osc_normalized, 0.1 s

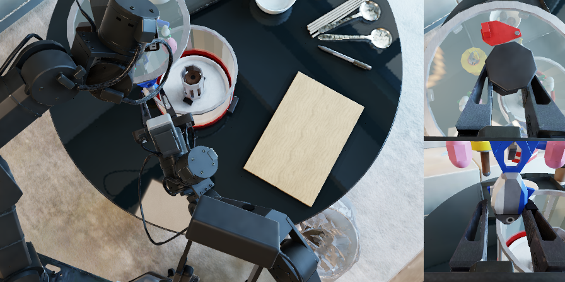R 399 200 232, 77 63 0, 63 -77 0, 32. L 472 254 382, 71 34 -62, 42 -91 -1, 26. Camera 239 19 960, 15 6 -99, 34 -94 0

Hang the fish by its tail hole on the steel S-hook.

[0.009, -0.001, 0.005, 0.000, 0.000, 0.000, 0.45, 0.000, 0.000, 0.000, 0.000, 0.000, 0.000, 1.00]
